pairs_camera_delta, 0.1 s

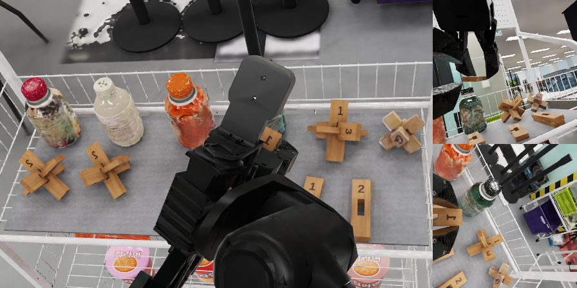R 65 -6 731, 32 -22 92, 87 45 -19, 24. L 3 74 693, 52 -79 32, 2 38 92, 27. Camera 733, -19 -58 -79

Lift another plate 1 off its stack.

R: position x=-6 y=-4 z=-5 rotation rx=+1.0 ry=-0.7 rz=+0.6 grip=-24 | L: position x=+4 y=-7 z=+2 rotation rx=+1.0 ry=-1.1 rz=-0.1 grip=+1
